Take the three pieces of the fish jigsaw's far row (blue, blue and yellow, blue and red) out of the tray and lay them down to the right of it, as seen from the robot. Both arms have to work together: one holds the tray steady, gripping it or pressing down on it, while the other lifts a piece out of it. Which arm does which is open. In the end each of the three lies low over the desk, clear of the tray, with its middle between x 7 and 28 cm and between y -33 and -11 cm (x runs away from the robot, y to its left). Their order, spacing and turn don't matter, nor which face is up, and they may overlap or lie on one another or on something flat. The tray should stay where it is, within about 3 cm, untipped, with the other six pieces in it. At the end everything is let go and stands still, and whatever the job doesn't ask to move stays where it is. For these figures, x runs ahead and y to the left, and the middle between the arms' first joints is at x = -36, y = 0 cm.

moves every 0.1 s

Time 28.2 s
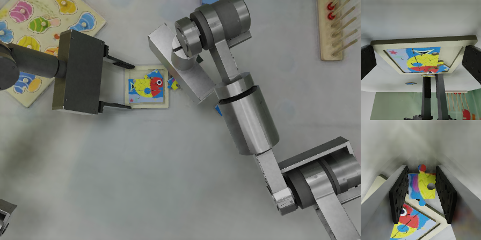C585 R502696292497600502564503423027e550635230 L472693286565576495507501600094e392654221

hold
R501496500
R502492499
R510491499
R518492499
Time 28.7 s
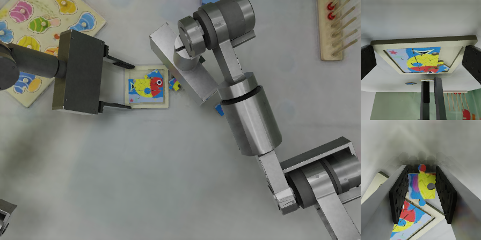C585 R505693291497600501564503423027e552636231 L472693286565576495507501600094e392654221

R532495498
R543498497
R548501497
R548502497
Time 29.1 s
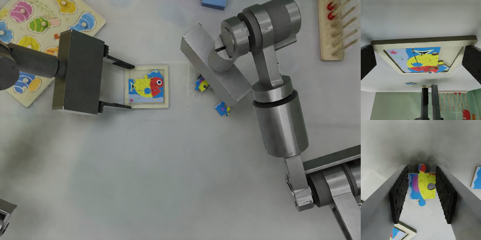C585 R522692290497600501564503423027e562643230 L472693286565576495507501600094e392654221

R537505497
R526507498
R514506499
R504504500
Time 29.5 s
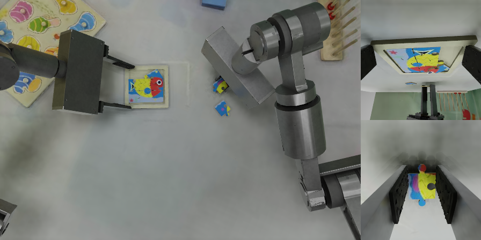C585 R531694289497600501564502423027e569647229 L472693286565576495507501600094e392654221

R500503500
R500502500
R500501500500500500517
R500501500500500500517
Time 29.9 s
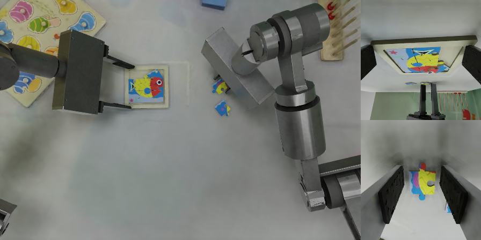C585 R531694289497600501564502423041e569648229 L472693286565576495507501600094e392654221

R501501500500500500506
R501500500
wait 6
R497495501500495500500
R494490501500490500500
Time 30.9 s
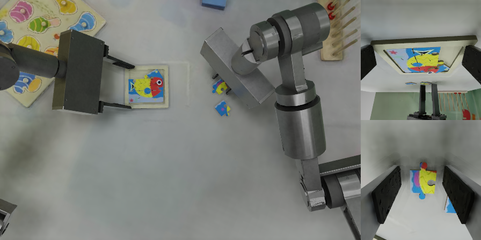C585 R530694290497600501567503426044e569647229 L472693286565576495507501600094e392654221

R484487502501482499500
R476486502502476499500
R466488502502470499500
R461492503502466499500
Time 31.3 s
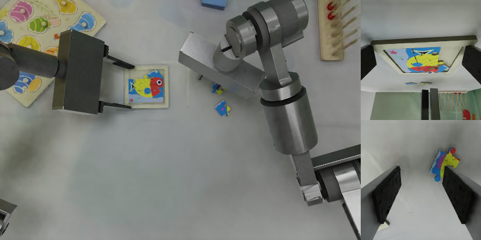C585 R520689290498600502591502458044e564641233 L472693286565576495507501600094e392654221

R456495503502464499500
R454497503502462499500e471481503
R455500503502463499500e470481501
R457502503502465499500
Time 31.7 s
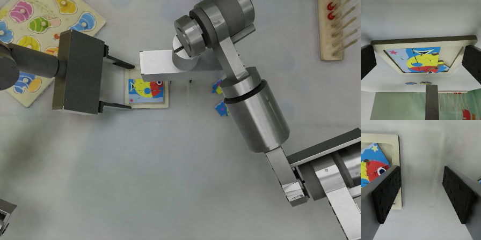C585 R501689291498600504599501513044e554633234 L472693286565576495507501600094e392654221

R463503503502469499500
R468503502502474500500
R477505502502481500500
R484505501501487500500
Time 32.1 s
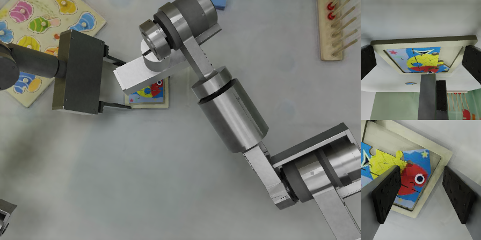C585 R489691292497600505588500547044e547627234 L472693286565576495507501600094e392654221

R492503500500493500500
R498500500
hold
hold
R500504501500497500495
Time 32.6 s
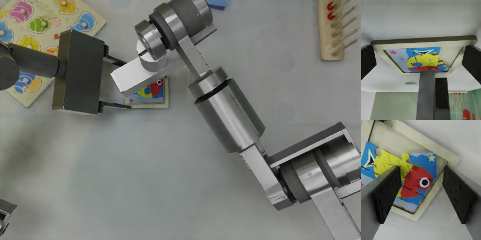C585 R488691292497600505586500551043e545626234 L472693286565576495507501600094e392654221

R500508503500494500495
R500507502500496500500
R500504500
R500504500
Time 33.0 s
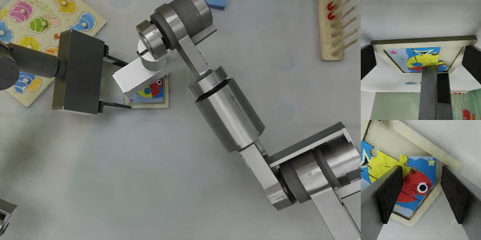C585 R488694292497600505584500555040e546626234 L472693286565576495507501600094e392654221

R500504500
R500502500500500500495
R500501500500500500495
R500500500500500500494
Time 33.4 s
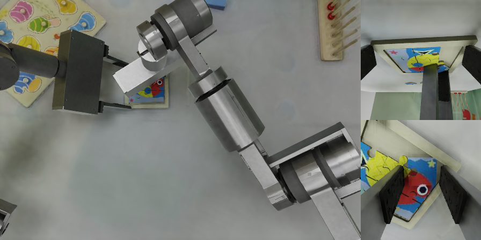C585 R488694293497600505584500555037e546626234 L472693286565576495507501600094e392654221

R500500500500500500494
R500500500500500500494
R500500500500500500494
R500500500500500500494
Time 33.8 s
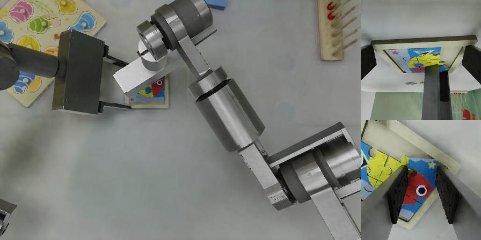C585 R488694293497600505584500555029e546626234 L472693286565576495507501600094e392654221

R500500500500500500494
R500500500500500500494
R500500500500500500495
R500500500500500500495
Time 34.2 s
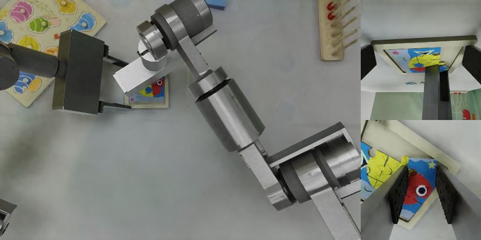C585 R488694293497600505584500555028e546626234 L472693286565576495507501600094e392654221

R500500500500500500507
hold
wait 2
R500497500
R500495499
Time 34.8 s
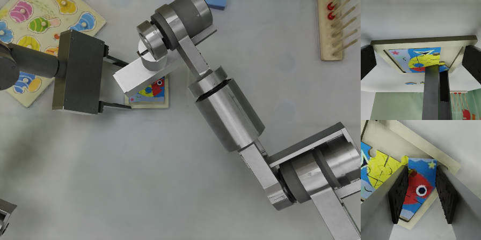C585 R488694293497600505584500555028e546626234 L472693286565576495507501600094e392654221

R500494500
R500493500
R500496500
hold
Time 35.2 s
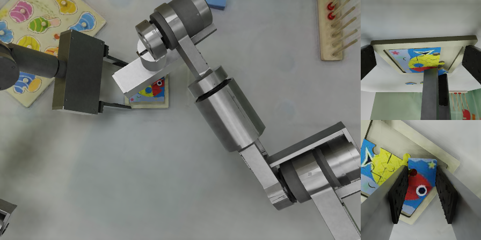C585 R488693292497600505583500555028e546626235 L472693286565576495507501600094e392654221

hold
hold
R506496501
R512493503
R524494505
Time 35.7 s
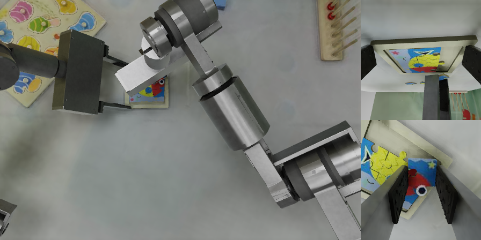C585 R491690293496600505583500555028e549627235 L472693286565576495507501600094e392654221

R533496507
R542499509
R547500510
R549502510e528517499
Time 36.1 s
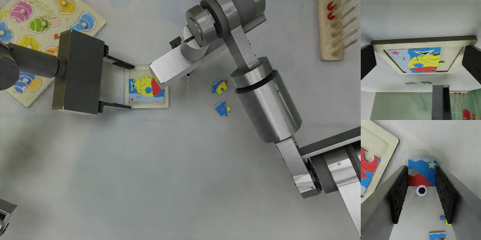C585 R508689297497600506583500555028e561632238 L472693286565576495507501600094e392654221

R549504510e525516497
R543506508
R538507508
R528507506
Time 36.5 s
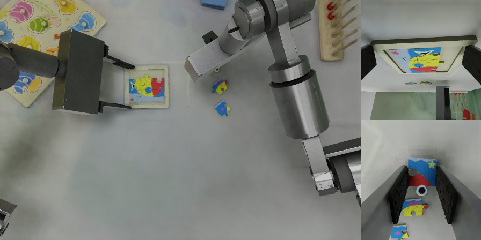C585 R526692301497600505584500555028e570637237 L472693286565576495507501600094e392654221

R519507504
R509506502
R503504500e495504496
R500504500e493504495
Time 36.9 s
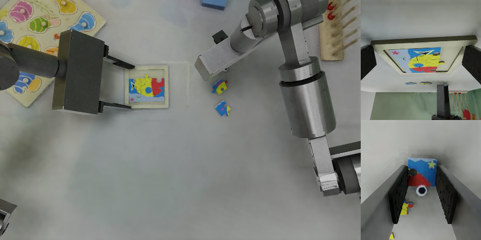C585 R530694302497600505584500555028e572639237 L472693286565576495507501600094e392654221

R500505500
R500502500500500500516
R500501499500500500516
R500500500500500500506
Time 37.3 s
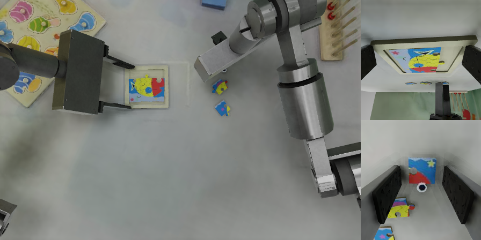C585 R529694302497600505584500555044e571640236 L472693286565576495507501600094e392654221

hold
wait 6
R500496500 L500497500
R501491499 L501494501
R502484499 L502493501
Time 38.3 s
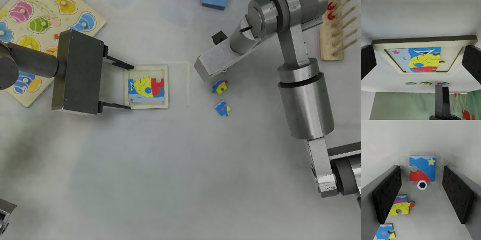C585 R529692301497600505583500555044e572639236 L472692285564577495506502600094e392654222

R504480499 L502493501
R508477498 L498489502
R511477497e500497501 L495486502
R513479497e500499500 L491479502
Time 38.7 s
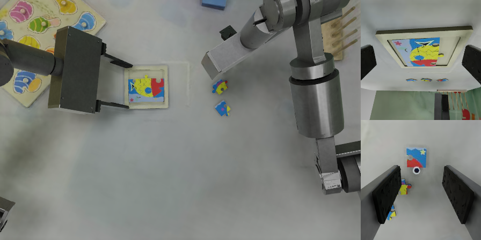C585 R533683301497600505584500555044e572637238 L471688285563577494507502600094e391652223

R513481496 L488474503
R509486497 L490478504
R506490498 L492483503
R503494499 L496491501
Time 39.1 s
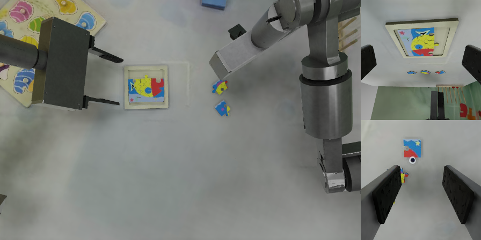C585 R536678299497600505584500555044e573637238 L467680286563577494507502600094e389649226

R501498500 L499497500
hold
hold
hold
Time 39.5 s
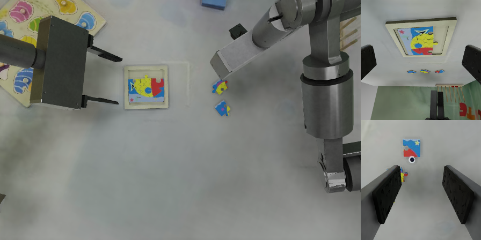C585 R536677299497600505584500555044e573637238 L467679287563577494507502600094e389649226

hold
hold
hold
hold
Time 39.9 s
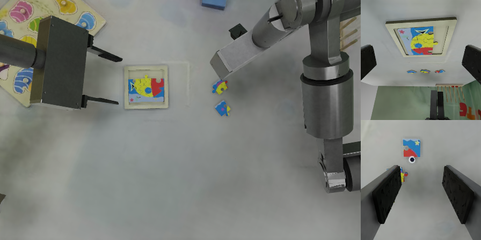C585 R536677299497600505584500555044e573637238 L467679287563577494507502600094e389649226

hold
hold
hold
hold
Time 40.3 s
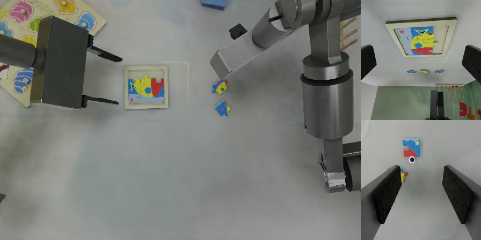C585 R536677299497600505584500555044e573637238 L467679287563577494507502600094e389649226

done
